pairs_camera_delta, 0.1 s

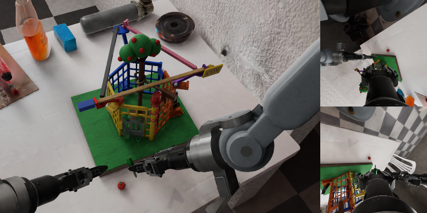R -61 143 767, -74 26 62, -57 25 -79, 12. L -131 138 709, 57 -9 82, -77 30 57, 29. Camera 845, 8 -58 -81

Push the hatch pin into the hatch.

R: position x=-10 y=+1 z=-4 rotation rx=+1.2 ry=-1.6 rz=-1.0 grip=-12 | L: position x=+0 y=+0 z=+0 grip=-1
